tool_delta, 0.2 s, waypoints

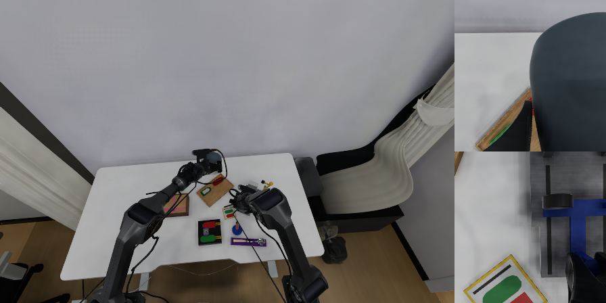R 67 1017 429, 12 95 28, 92 0 -40, 14. L -96 853 575, 24 75 61, 97 -25 -7, 88. Camera 1058, -2 79 62, 100 2 0

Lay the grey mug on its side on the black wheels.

R486500496500500500492 L500500500500500500459
